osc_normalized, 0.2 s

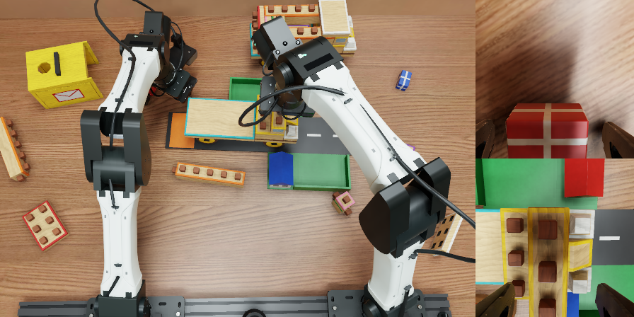R 397 -66 172, 24 -2 -97, -9 -100 0, 58. L 535 181 15, 20 -13 -97, -52 -85 0, 77. Camera 18 44 908, 34 -2 -94, -3 -100 1

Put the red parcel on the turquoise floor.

[0.000, 0.000, 0.000, 0.000, 0.000, 0.000, -0.22, 0.000, 0.000, 0.000, 0.000, 0.000, 0.000, -0.66]
